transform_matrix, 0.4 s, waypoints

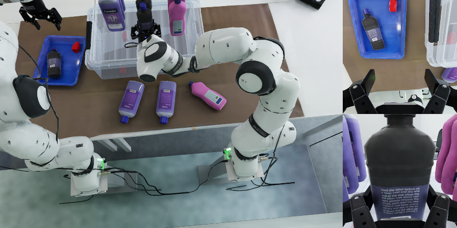R 610 38 259, 99 -1 -12, -1 -100 1, 72. L 543 460 332, -5 4 -100, -12 -99 -3, 87. Camera -195 -29 1110, 35 -2 -94, -9 -100 -1
right matrix: 0.121 -0.010 0.993 0.610 0.007 -1.000 -0.011 0.038 0.993 0.009 -0.121 0.259; gripper: 0.072
left matrix: 0.991 -0.124 -0.055 0.543 -0.122 -0.992 0.035 0.460 -0.059 -0.028 -0.998 0.332; gripper: 0.087

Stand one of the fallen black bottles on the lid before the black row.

right matrix: 0.139 0.000 0.990 0.610 0.003 -1.000 -0.001 0.039 0.990 0.003 -0.139 0.250; gripper: 0.088
